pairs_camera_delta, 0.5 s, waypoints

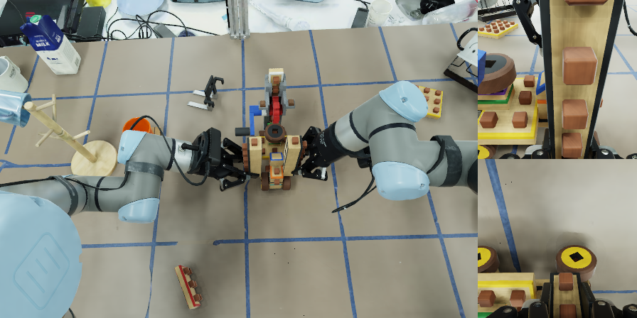R 144 16 769, -46 38 81, 1 91 -42, 31. L 37 26 786, 89 17 42, 2 91 -41, 32. Camera 802, -5 -42 -91

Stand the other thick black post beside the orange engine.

R: position x=+0 y=+0 z=+0 rotation rx=+0.0 ry=+0.0 rz=-0.1 grip=-31 | L: position x=+10 y=-1 z=+0 rotation rx=+0.0 ry=-0.3 rz=+0.2 grip=-32
